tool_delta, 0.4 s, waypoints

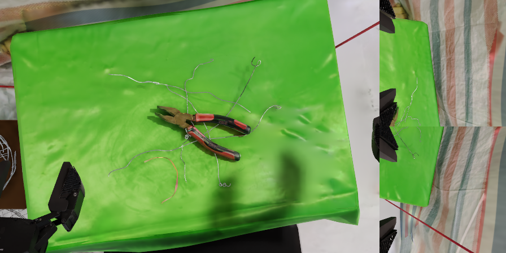R 315 542 67, -31 56 76, 92 -1 38, 82. L -234 552 -15, 2 58 81, 100 0 -2, 82. Camera 773, -1 100 6, 100 1 0

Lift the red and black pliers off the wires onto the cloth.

R491467519506491492494
